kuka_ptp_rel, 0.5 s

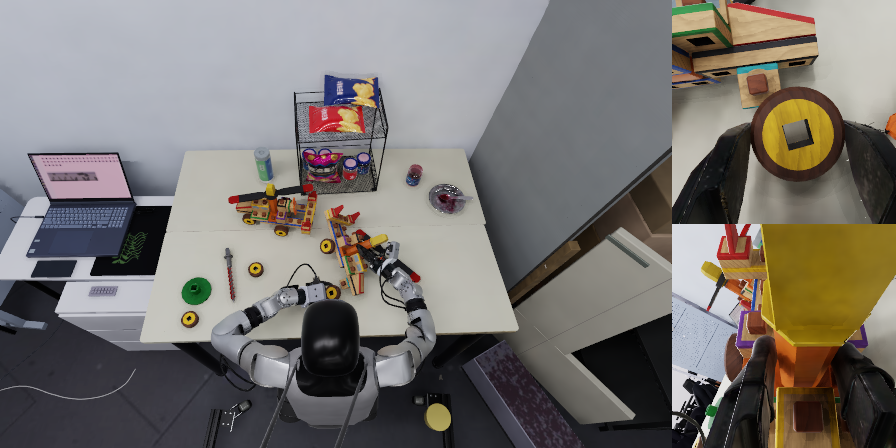R joints -39 -37 23 31 91 25 25, 410 -102 98, 73 68 -10, 33 -48 -81, 28. L joints -43 55 -62 -8 -30 2 -22, 273 3 52, 28 -84 -47, -95 -16 -28, 51. Camera -157 8 1169, 53 -2 -85, -1 -100 2

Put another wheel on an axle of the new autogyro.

R: GRIP(0.0)
L: PTP_REL {A1 0.13, A2 -1.36, A3 -0.42, A4 1.62, A5 1.14, A6 -1.71, A7 -0.27}
L: GRIP(10.6)
